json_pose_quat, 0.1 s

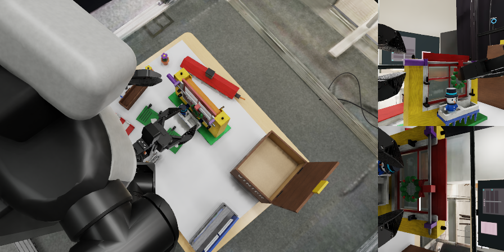R 293 -12 155, 94 4 -34, 4 -100 0, 74. L 293 161 190, 79 -61 0, 0 0 -100, 33. Camera 117 -236 1142, 15 19 -97, 78 -62 0
{"right": {"position": [0.293, -0.012, 0.155], "rotation": [0.012, -0.819, -0.015, -0.573], "gripper": 0.074}, "left": {"position": [0.293, 0.161, 0.190], "rotation": [0.310, -0.312, 0.636, -0.634], "gripper": 0.033}}

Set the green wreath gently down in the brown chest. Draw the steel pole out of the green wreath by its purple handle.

{"right": {"position": [0.310, -0.013, 0.150], "rotation": [0.011, -0.818, -0.014, -0.574]}, "left": {"position": [0.306, 0.150, 0.192], "rotation": [0.309, -0.312, 0.635, -0.636]}}
